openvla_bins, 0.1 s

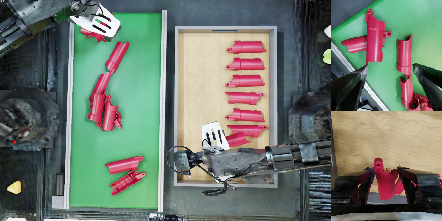R 151 99 775, 16 -6 98, -24 -97 -2, 40. L -180 -225 734, 5 -5 100, 88 48 -2, 64. Camera 885, -3 -3 -100

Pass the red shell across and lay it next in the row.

137 131 129 127 133 140 1 126 127 129 130 128 129 251
